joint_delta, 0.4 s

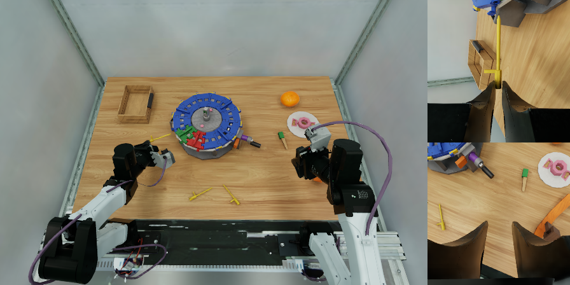R joints -1 37 48 -45 -20 -13, 218 -251 217, 77 33 -54, 40 -92 1, 36. L joints -6 62 17 22 14 76, 335 267 110, 87 -32 -39, -46 -20 -86, 9. Camera -142 -3 941, 50 2 -86, 2 -100 -2

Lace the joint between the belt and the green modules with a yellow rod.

R500500500500500500501 L476514504520465489491
